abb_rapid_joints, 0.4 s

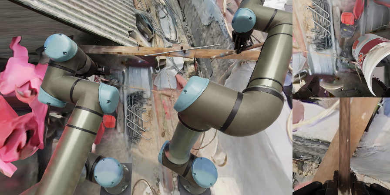R joints 59 -82 72 -92 -100 -134, 554 -441 512, 7 -25 -97, -98 -22 -1, 22. L joints 73 -126 112 -104 -81 -14, 379 279 515, 49 2 -87, -1 100 2, 88. Camera -119 36 1050, 57 1 -82, 0 -100 -1
T_ROB_R: MoveAbsJ [58.9,-81.8,72.0,-91.5,-100.1,-134.0], vmax, fine, tool0;
T_ROB_R: g_MoveTo 21.7;
T_ROB_L: MoveAbsJ [73.5,-126.1,112.0,-104.3,-81.3,-13.8], vmax, fine, tool0;
T_ROB_L: g_MoveTo 87.6;

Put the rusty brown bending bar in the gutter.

T_ROB_R: MoveAbsJ [72.7,-94.1,85.3,-88.6,-96.6,-112.9], vmax, fine, tool0;
T_ROB_R: g_MoveTo 0.0;
